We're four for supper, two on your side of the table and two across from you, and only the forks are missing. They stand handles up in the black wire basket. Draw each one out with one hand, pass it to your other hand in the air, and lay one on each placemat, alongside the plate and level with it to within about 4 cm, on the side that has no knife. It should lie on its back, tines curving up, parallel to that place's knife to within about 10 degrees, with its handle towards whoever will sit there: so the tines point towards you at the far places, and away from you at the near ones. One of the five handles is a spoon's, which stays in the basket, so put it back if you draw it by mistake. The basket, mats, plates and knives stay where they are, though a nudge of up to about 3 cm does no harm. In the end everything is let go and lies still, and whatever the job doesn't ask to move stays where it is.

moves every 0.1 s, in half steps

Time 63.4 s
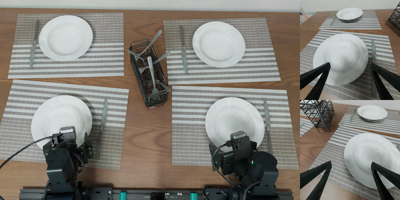C571 R568706284478561576596500527091 L443706288482557580598507517092

R495492515497500501460
R490482531497500503460
R482472549490500507460
R481460560489502510477
R481448560491504509489
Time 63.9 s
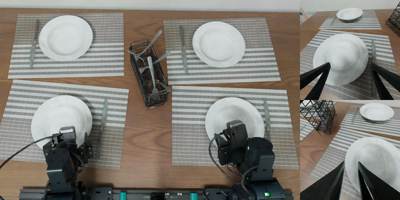C571 R565704292475565571595504530029 L443706288482557580598507517092

R479440565495504511500
R473436571497502512500
R472434580497502512500
R479446561498502510500
R476444562499502511500
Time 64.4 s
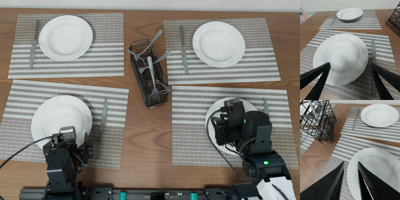C571 R561698304472570566595511528029 L443706288482557580598507517092

R471440568500502513500
R464432582500500515500
R471444562501500512500
R466444564500498513500
R459440569501498516500
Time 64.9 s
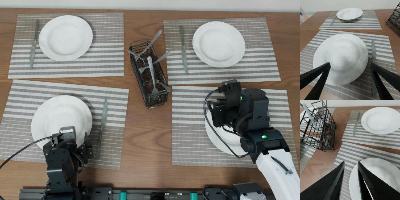C571 R558693314471572563595516526029 L443706288482557580598507517092

R453436582499498517500
R461448559500498515500
R461450559499498517500
R455450563496498518500
R449446578496496518500
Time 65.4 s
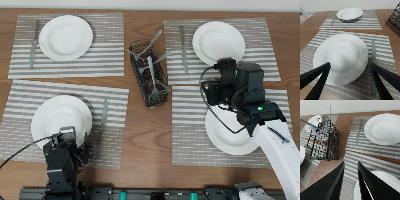C571 R551685329465572560594524526029 L443706288482557580598507517092

R458454558499498517500
R456456557501498518500
R449456562498498519500
R440454576497498521500
R452464557498498519500
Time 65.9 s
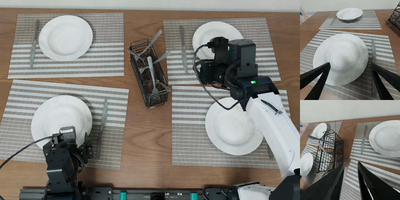C571 R544680341459571558591532525029 L443706288482557580598507517092

R451468554498498519500
R444466560499498522500
R431464572498498523500
R444472554498500519500
R441476552499500522500
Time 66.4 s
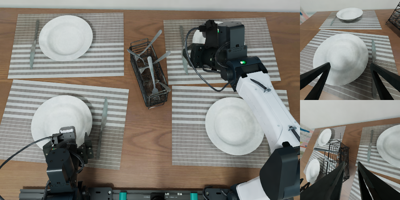C571 R536678352453568556588541523029 L443706288482557580598507517092

R438480553502502523500
R435482556502502523500
R447486539500500520500
R454486534501500518500
R455484530503500517500
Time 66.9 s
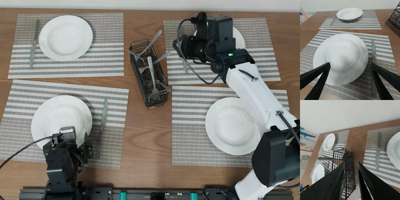C571 R528679359448564557585549522029 L443706288482557580598507517092

R454486527504500515500
R459490523502500514500
R464490521503500512500
R469486519503500512500
R470488517504500511500
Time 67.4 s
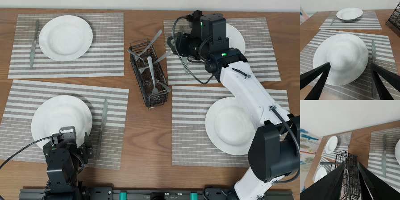C571 R524680362446560559582553521029 L443706288482557580598507517092

R468490516504498511500
R466496515502498510500
R472498513500498509500
R476498509499498506500
R481492509502498505500
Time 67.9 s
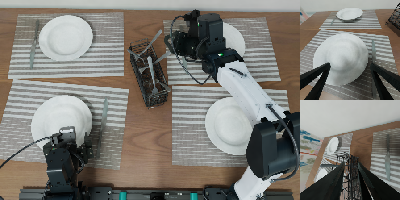C571 R522680363445558559581555521029 L443706288482557580598507517092

R481490509502498505500
R481490509
R481490507
R483490508
R483490508
R483490508
R483490508
R483490508
R483490508
R489490506
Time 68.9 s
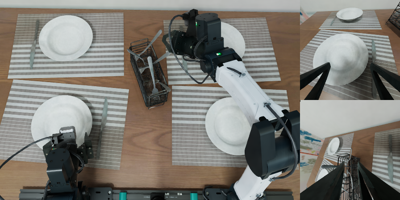C571 R520680364444558559580556521029 L443706288482557580598507517092

R494492504
R496492505
R496492505
R497494503
R497496503
R497496503
R497496503
R497496503
R497496503
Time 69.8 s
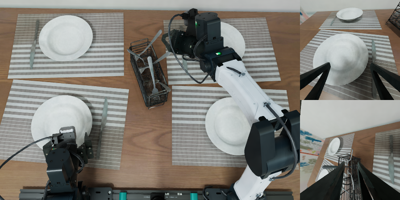C571 R520679364443557559580556522029 L443706288482557580598507517092

R497496501
R499496502
hold
hold
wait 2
R493506510501496503500
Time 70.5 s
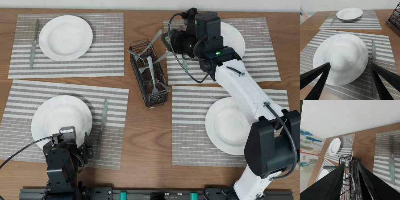C571 R520679364443557559579557522029 L443706288482557580598507517092

R485510522503494503500
R480520528502492505500
R478524527501494503500
R485516517
R485512513
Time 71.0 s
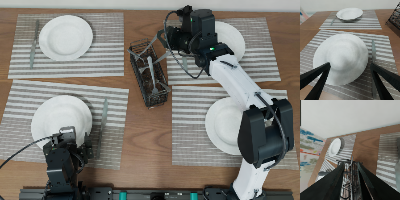C571 R516683370440555558577558525029 L443706288482557580598507517092

R483506512
R483506514
R486512511
R491510509
R494508508
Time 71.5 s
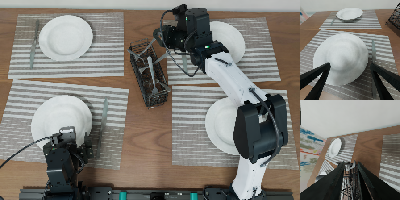C571 R513684372439554557577559527029 L443706288482557580598507517092

R493508510
R490508511
R493510510
R499508506
R502504505
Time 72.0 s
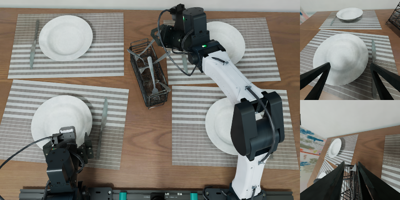C571 R511686373438554557576559527029 L443706288482557580598507517092

R503500503
R503500503
R503502503
R503502503
R503502503
R503502503
R503502503
R503502503
R503502503
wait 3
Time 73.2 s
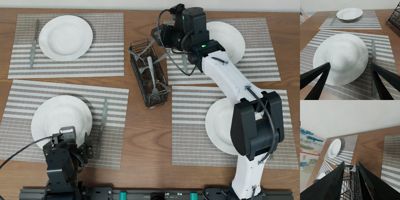C571 R511686374439554558577559527029 L443706288482557580598507517092

hold
hold
R500500500499498502471
R500500500501498503471
R501500498499500502492
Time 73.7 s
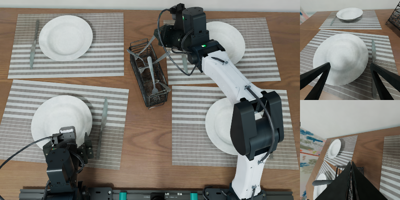C571 R511686374439554558577558527002 L443706288482557580598507517092

hold
R502502496
R502502496
R502502496
R502502496
R502502496
R502502496
R502502496
R502502496
R502502496
R502502496
R502502496
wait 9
R505482498 L493490515499502502460
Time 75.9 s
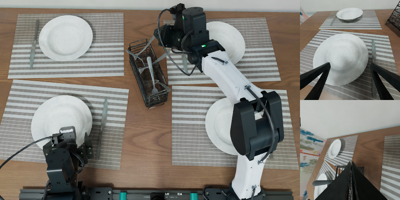C571 R511686374439554557577559526002 L443706288481557580598507518081

R512464497 L487480529497504503460
R521430503 L479470541493510506475
R527400508511500501499 L481456551492516507493
R532372512516500503499 L483436560498520508500
R534350516522500504499 L485432566498524508500
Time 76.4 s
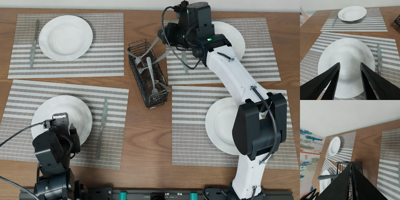C571 R514684372439560552577560521002 L438703295481562576598509517046

R533340515525500503499 L485436561500522509500
R533344511525500503499 L486438559501520512500
R529364509523500502499 L487442551504518511500
R528368506522500501499 L483442552502514510500
R529368505522500501499 L480440552502514510500
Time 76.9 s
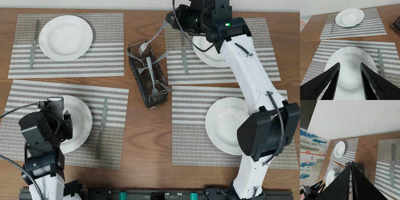C571 R520662373438557555576561523002 L434696305486566574599513507046

R525374507523500502499 L481442551505512509500
R500388496535502496499 L479440554504514511500
R476404485544502492499 L479436561502514510500
R477426483538504489499 L481440551504512511500
R460438468538506485499 L481444551502512510500
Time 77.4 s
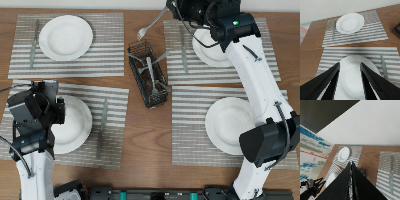C571 R518647373438547563576557533002 L430690314488568572599517501046

R452448467544508481499 L479446554499514511500
R470466475535510481499 L480450548500512509500
R466470473538512480499 L479446550500512509500
R463468474546514477499 L478444556498514510500
R476474480535514481499 L482450549502512510500
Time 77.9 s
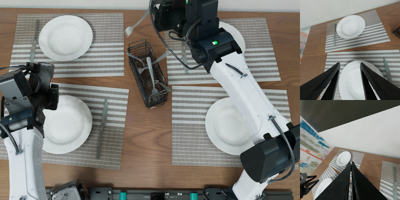C571 R505642366440535572579540546002 L426684324490572569598520494046

R468478474537514477499 L481448551501512512500
R463478474544516476499 L481448555497512512500
R478480481536516479499 L483450552500510509500
R470486475535516477499 L483452552501512512500
R467486476542516476499 L482450553496512514500
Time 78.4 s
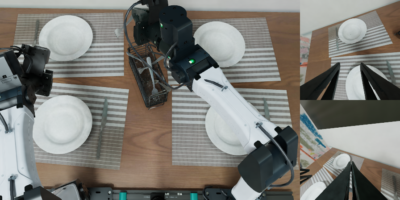C571 R493643361445524580583521551002 L423678332491575566596523487046

R481486480534516478499 L484454550499510513500
R472496474534516474499 L484454554498510514500
R469496477540518475499 L487454556492512516500
R475500482532516478499 L488456554497512516500
R467522480531516472499 L488458554496512518500
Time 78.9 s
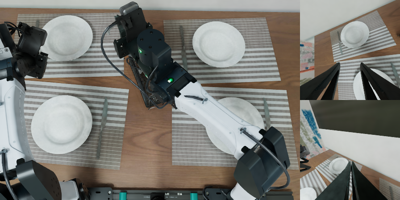C571 R483642355447512584585502553002 L420672341490578562594527481046

R463536485534518469499 L490458555492512518500
R466546488527518471499 L491460553494510517500
R458568487523518464499 L494464550493510519500
R457566489527518466499 L498468547491510520500
R463556489525518470499 L498468547493508519500
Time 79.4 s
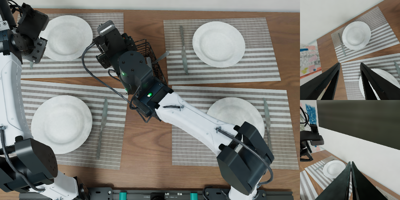C571 R472646349451498587585479547002 L420667350488583555590532472046

R458566485523518464499 L500476542493508519500
R457568484525520465499 L503480537491506520500
R461564484524518467499 L506480534492506518500
R457570484525518465499 L510486531491504520500
R457566484527518466499 L512490526491504520500
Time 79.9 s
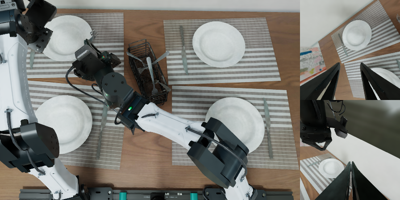C571 R462655345453491588583460540002 L422665354484586549587536466046

R458562485524518467499 L513492524491502520500
R452560484526518468499 L518496519491502520500
R450544484529518471499 L520502514491500520500
R452538484528518473499 L522504510491498520500
R451546482526518472499 L526508506491496520500
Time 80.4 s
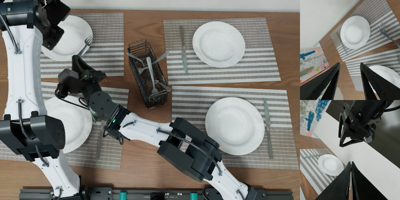C571 R449669340454483587574438527002 L428667356475588540581542459046

R451550482528518473499 L530512501491494520500
R457548484525518474499 L529514498492494518500
R460550486521516474499 L536524490489492519500
R464544488520516476499 L542538482486488520500
R471530491519514482499 L546550473484488521500
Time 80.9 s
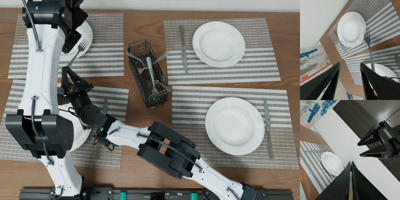C571 R439680336455477586564425514002 L437671354465588534576547456046

R477524492515514487499 L541546473489488519500
R487516494510512492499 L526532477492488516500
R495504497506510496499 L518518480498488514500
R500498500503510499499 L514508484500488513500
R504496502502510501499 L515508483499490511500
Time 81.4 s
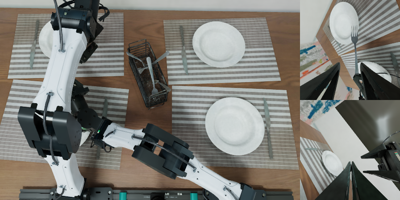C571 R436683335455475586560420508002 L444678350457587526574550455046

R504498502501508503499 L511504485500492509500
R503500499501508503499 L508504488500494509500
R503500499501508503499 L506502487500494509500
R503500499501508503499 L508502488499496506500
R503500499501508503499 L508502488499496506500
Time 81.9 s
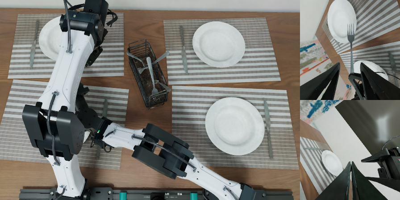C571 R437683335455475586560420508002 L447680348454586524574551456046

R501500498501506503499 L510504489499496506500
R501500498501506503499 L507502490501496507500
R501500498500506504499 L503500493501498507500
R501500498500506504499 L498496495502498505500
R501500498501506503499 L496492498
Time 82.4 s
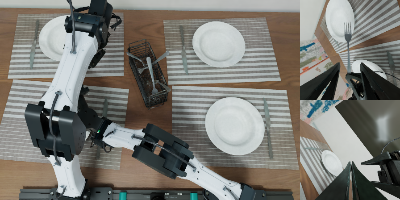C571 R437683335456475586559420508002 L448681346453585522574552456046

R501500498501506503499 L496492498
R501500498501506503499 L496492498
R501500498501506503499 L496492498
R503500499501506503499 L496490498
R501500498501506503499 L498490499
R502502501 L498490499
L498490499
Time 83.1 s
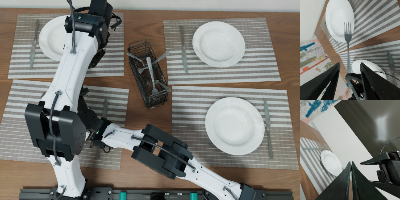C571 R437682334457475587560420507002 L448682346453585522574552456046

L498490499
L498490499
L498492499
L498492499
L498494499
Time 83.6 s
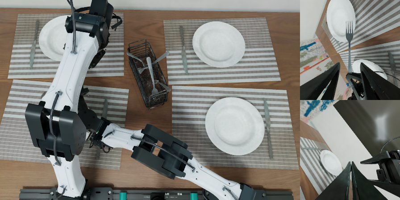C571 R437682335458474587561421506002 L448681346452585523573553457046

L498494499
L501494498
L501494498
L501494498
L501494498
L500494500
L501494498
L501494498
L500496500
L498494499
L496508509503500499500
L492518518505500498500
L485532522506500496500
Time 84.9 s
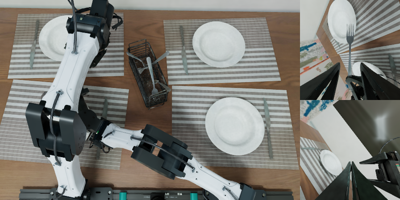C571 R437682335458474587561421505002 L448683349452584526573555459046

L482538520
L482528511
L478526510
L481530509
L481534507
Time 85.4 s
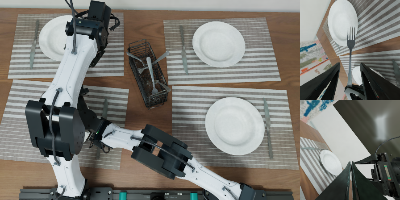C571 R437682335458474587561421505002 L446686351452583528573556461046

L483532508
L486530507495502496500
L486530507495502496500
L487534505495502496500
L487532505495502496500
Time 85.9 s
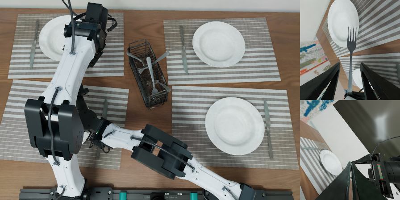C571 R437682335458474587561421505002 L444690352452583528573556461046

L488528503493502497500
L489522504493502497500
L492520503495502496500
L494520504495502496500
L494520504495500496500
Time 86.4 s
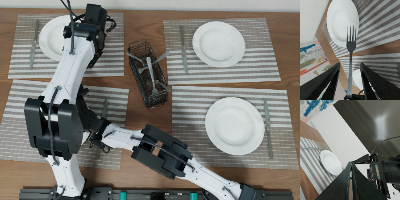C571 R437682335458474587561421505002 L444691352452583528573556461046

L494518504495500496500
L494518504495500496500
L494518504495502496500
L494518504495502497500
L495516502495502497500
L497516503
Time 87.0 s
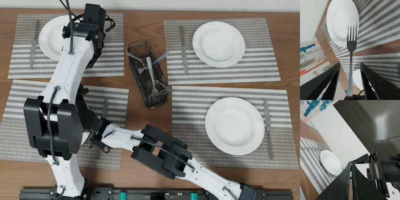C571 R437682335458474587561421505002 L443691352452583528574555461046

L497516503
L497516503
L497516503
L498516504
L500512504
L501508503
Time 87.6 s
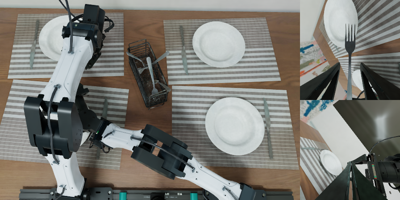C571 R437682335458474587561421505002 L443693352453584526574554459046

hold
hold
hold
L501500503500500500460
L499500502500498500460
L499500502500498500477
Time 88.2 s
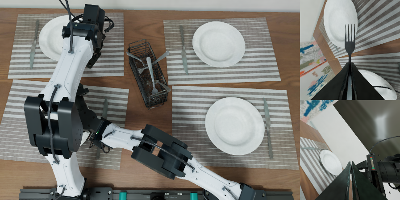C571 R437682335459474587561421505002 L443693352453584526574554459006

L499500502500500500494
L499500502500500500495
L499500502500500500495
L499500502500498500495
hold
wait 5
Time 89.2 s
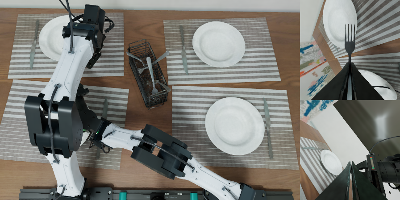C571 R437683335459474587561421506002 L443693352453585526574553459006

L499496502
L499496502
L499496502
L499496502
R508504484500500500537 L499496502
R516508466500500500537 L499496502
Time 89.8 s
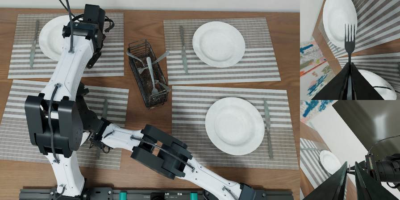C571 R437682334459473587562422505027 L443693352453585526574553459006

R533520447496500500521 L499496502
R546520433490502498500 L501496503
R548492443491502505500 L501496503
R564456472483506517500
R581444500475508526500
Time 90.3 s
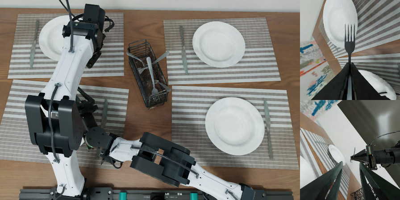C571 R445689323458480588560420510037 L443693353453585526574553460006

R568450510477508525500 L500496500
R571454513475508530500 L484486501501500494495
R583470521467508529500 L470476504501498489495
R592474525464510530500 L447468500500496480495
R594460526468512536500 L435466497501496474495
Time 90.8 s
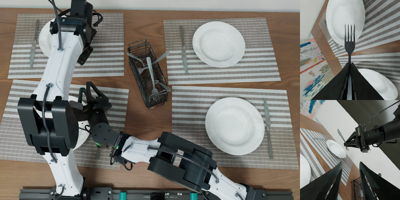C571 R457685325463493593568430522037 L436690353457587523579549464006

R579458519473512534500 L444472492501500474495
R575470515472510531500 L449482481504502473495
R575478515471510529500 L455488468505502469495
R574480517473512529500 L459486461507502470495
R574474517475512530500 L460490448509502471495
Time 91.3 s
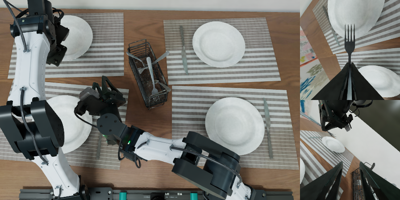C571 R468682327469506595577443529037 L420690348470593521589535471006

R575476515473512529500 L467496443513502473495
R574480512474512528500 L475502440512502475495
R572480511475512530500 L479510435512502475495
R568484510473510529500 L483514432512502475495
R564488510474510528500 L486516434513504477495
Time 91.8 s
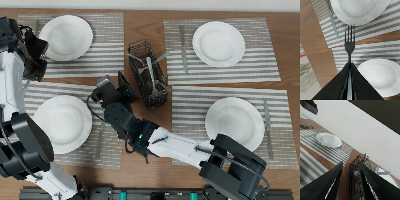C571 R479680330476519595584454530037 L411693337482596524595523479006

R562488509474510528500 L488518435514504480495
R563490507472510527500 L492522432514504480495
R561490506475510526500 L495522434513504482495
R558486507474510528500 L495526434515504483495
R558486507474512528500 L497528435515504483495
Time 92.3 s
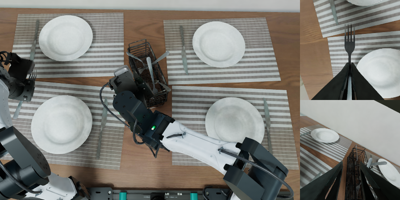C571 R492680332481536591590468531037 L403701322492595529599512487006

R552484507475510526500 L498526437514506484495
R549478509476512528500 L500528438516506485495
R543470511478512529500 L503528442517506488495
R539466511482512529500 L507524446515506487495
R527466508488508525500 L513514467513508491495
